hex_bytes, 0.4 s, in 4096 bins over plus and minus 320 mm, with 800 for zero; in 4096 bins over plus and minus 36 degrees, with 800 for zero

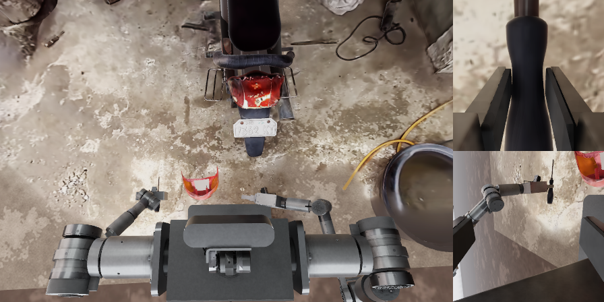R 78 1196 178, -85 49 19, 50 87 1, 60. L -421 1600 244, -1 99 10, 100 1 1, 18. Camera 1682, -1 95 31, 100 1 0

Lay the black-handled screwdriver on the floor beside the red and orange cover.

8008008008008008003FE7FB82A84C80280A804D12
